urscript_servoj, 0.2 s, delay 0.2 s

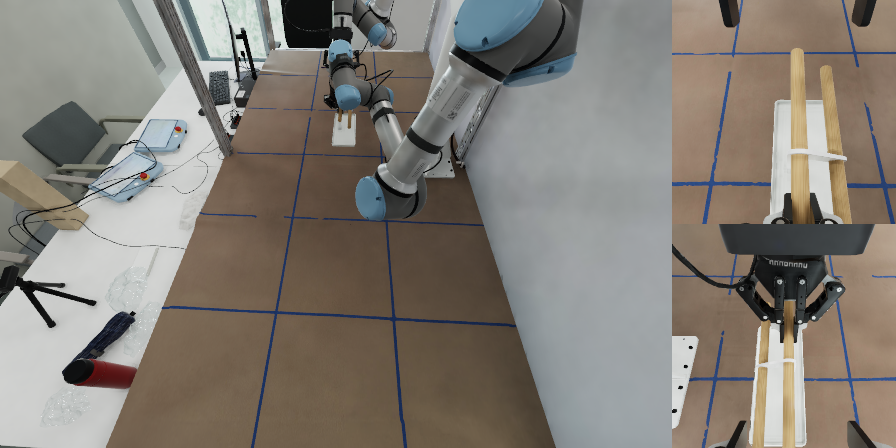R joints 45 -57 121 -90 130 -18, 413 -104 332, 1 43 -90, 100 -2 0, 88. L joints -37 -131 -109 -98 -123 14, 409 21 265, -1 -42 -91, -100 2 0, 17. Camera 380 1056 917, 3 -57 -82, -100 -4 -1
servoj([0.7857, -0.9980, 2.1053, -1.5678, 2.2707, -0.3081]) # right
rq_move(0) # right
servoj([-0.6479, -2.2862, -1.8958, -1.7188, -2.1490, 0.2381]) # left
rq_move(207) # left

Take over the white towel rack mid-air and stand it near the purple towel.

servoj([0.7602, -1.0033, 2.0890, -1.5297, 2.2484, -0.2942]) # right
rq_move(253) # left
